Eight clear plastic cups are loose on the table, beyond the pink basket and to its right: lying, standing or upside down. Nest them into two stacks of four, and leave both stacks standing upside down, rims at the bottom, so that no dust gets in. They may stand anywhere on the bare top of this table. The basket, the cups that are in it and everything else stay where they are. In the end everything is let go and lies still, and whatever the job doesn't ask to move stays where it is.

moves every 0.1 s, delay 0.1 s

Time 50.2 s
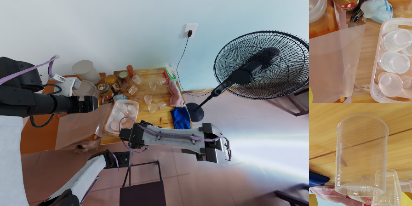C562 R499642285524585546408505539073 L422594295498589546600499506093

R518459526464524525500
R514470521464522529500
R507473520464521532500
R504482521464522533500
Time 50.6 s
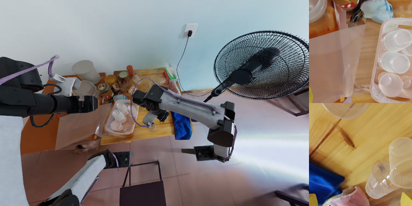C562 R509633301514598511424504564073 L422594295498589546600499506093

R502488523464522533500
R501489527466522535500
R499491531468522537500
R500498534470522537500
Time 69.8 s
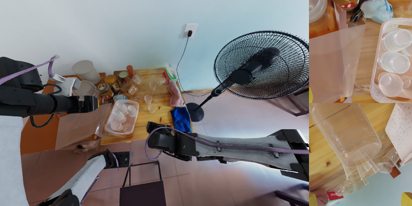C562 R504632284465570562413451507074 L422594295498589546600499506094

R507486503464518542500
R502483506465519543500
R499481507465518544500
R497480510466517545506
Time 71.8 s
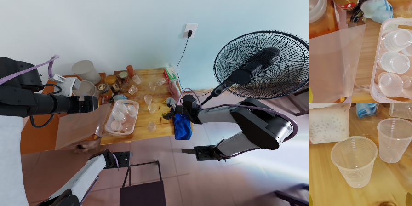C562 R514644313409536522524503597082 L422594295498589546600499506094

R494485499504496505500
R494485498504496505500
R494485498504496505500
R494486498504496505500
R494486498504496505500
R494486498504496505500
R494486498504496505500
R494486498504496505500
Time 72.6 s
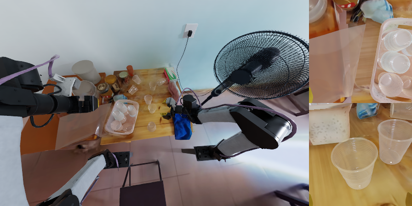C562 R513644313409535521524503597082 L422594295498589546600499506094

R495487498504496505500
R497490499503497504500
R498494499502499502500
R499496500
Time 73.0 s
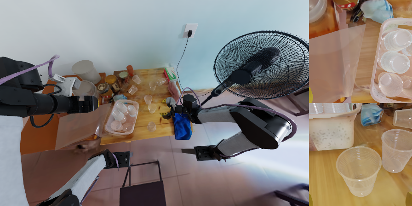C562 R512641313407531519521502598082 L422594295498589546600499506094

R500497501
R500497501
R500497501
R500497501
R500497501
R500497501
R500497501
R500497501
R500498501
R500497501
R494502503
R488506505501501500500
R476516509502502500500
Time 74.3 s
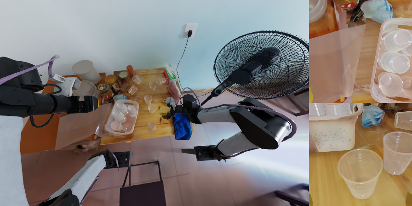C562 R511641313407530519520501598082 L422594295498589546600499506094

R468528511
R468531511500503500500
R472527512501504500500
R481517512502504501500
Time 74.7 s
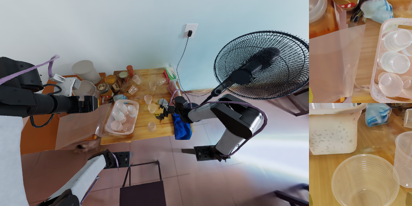C562 R500649314406531517518501598082 L422594295498589546600499506094

R487512511502504501500
R493509508501504500500
R496510506500503500500
R499509504500503499495
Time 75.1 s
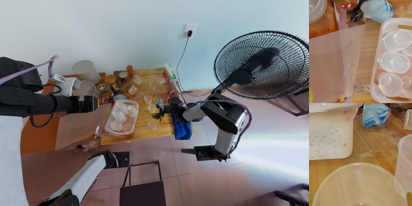C562 R495651316406529519520499598082 L422594295498589546600499506094

R501509503499502499495
R502509502499502498491
R502509502499502498491
R502509502499502498491
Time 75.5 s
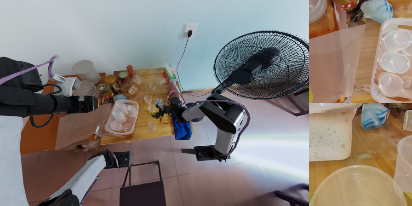C562 R495651316406528520520499598073 L422594295498589546600499506094

R502509502499502498491
R502509502499502498491
R502508501499501499491
R501508501499501499491
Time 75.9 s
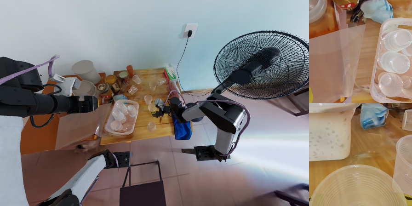C562 R495651317406528520521499598060 L422594295498589546600499506094

R502508500499501498491
R502508500499501498495
R502508500498501498495
R506508498495502493495
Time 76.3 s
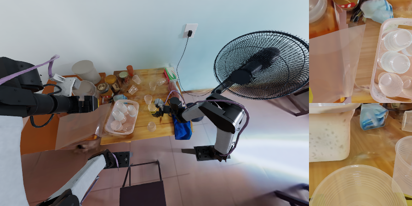C562 R495651317406528521521499598059 L422594295498589546600499506094

R510508496492503488506
R517502494490504477500
R523496491490505468500
R530496488490504458500
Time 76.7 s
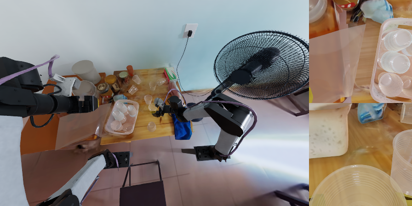C562 R496650317410538522524501597059 L422594295498589546600499506094

R536502486490503451500
R545521481487499442500
R554538475483496436500
R559537471482491433500
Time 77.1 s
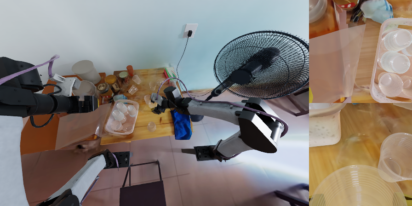C562 R499642318431569523526495596059 L422594295498589546600499506094

R561532470482488433500
R561526470483484436500
R560518472484482440500
R552516476485482448500
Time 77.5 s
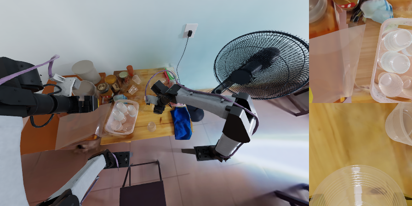C562 R505647316475596510514493599059 L422594295498589546600499506094

R544514479486482455500
R536515481488486465500
R531514483489489472500
R523514487492493483500
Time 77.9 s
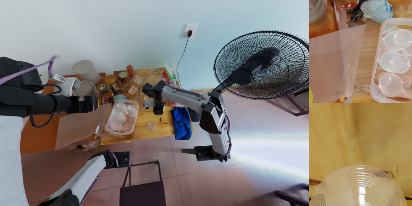C562 R510652314509600502498498600059 L422594295498589546600499506094

R515514493495496491500
R508511497497498496500
R503511500499499499500
R506510498498499498500
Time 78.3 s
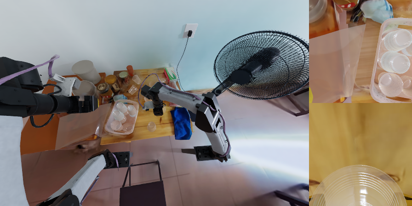C562 R510655315513599502495498600059 L422594295498589546600499506094

R509509496497499496500
R512508493495499495500
R514508492495499494500
R514508492495499494500
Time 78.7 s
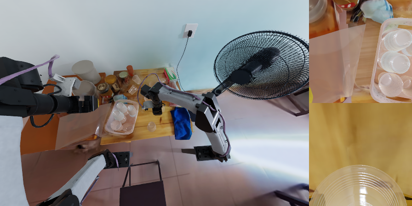C562 R508655316510599504495496600059 L422594295498589546600499506094

R514508492495499494500
R514508492495499494500
R515508491495499494500
R515508491494499493500
R515508491494499493500
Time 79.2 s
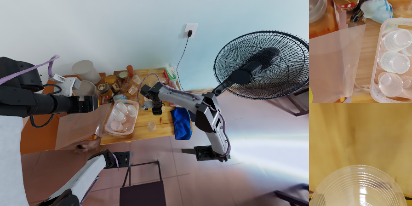C562 R508655316510599505495496600059 L422594295498589546600499506094

R515507491494499494500
R515506491495499494500
R515505492495499494500
R515505492495499494500
R515505491495499494500
R515505491495499494500
R515505491495499494500
R515505491495499494500
R515505491495499494500
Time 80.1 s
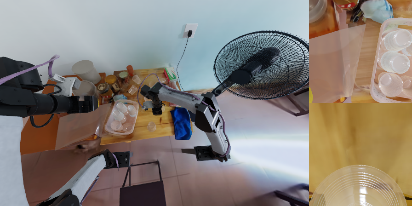C562 R508656316510599504495496600059 L422594295498589546600499506094

R513504492495499494500
R510502494496500495500
R507502496497500497500
R504502498
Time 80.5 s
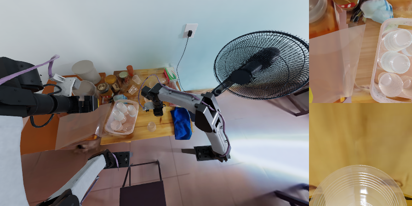C562 R511657314514599501494499600059 L422594295498589546600499506094

R503502498
R503502498
R504502497498500498525
R506501497498500497525
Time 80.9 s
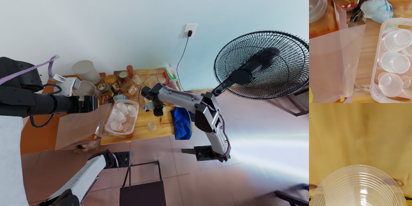C562 R511657314514599501494500600064 L422594295498589546600499506094

R497487500500499501515
R489473503502499506500
R482459510504499518500
R479448515505499529500
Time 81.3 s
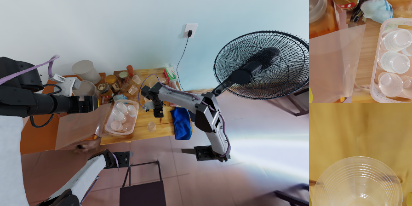C562 R510655314513599501494499600084 L422594295498589546600499506094

R490445512507498541495
R501444511509498550495
R508450508512496552492
R502453510516494553494
